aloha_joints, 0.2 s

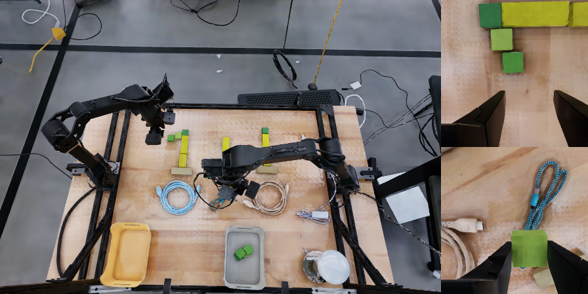R joints 4 123 104 -67 -7 -61, -38 -28 103, -12 6 -99, 40 92 1, 27. L joints 47 91 61 -56 5 46, 190 247 98, -1 -14 -99, -100 -1 1, 37. Camera -298 11 1043, 41 0 -91, 2 -100 1
[0.814, 1.581, 1.061, -0.969, 0.090, 0.801, 0.46, 0.065, 2.143, 1.821, -1.165, -0.116, -1.068, 0.34]

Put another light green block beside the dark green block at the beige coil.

[0.814, 1.581, 1.061, -0.969, 0.090, 0.801, 0.46, -0.174, 2.091, 1.669, -1.049, -0.104, -0.924, 0.17]
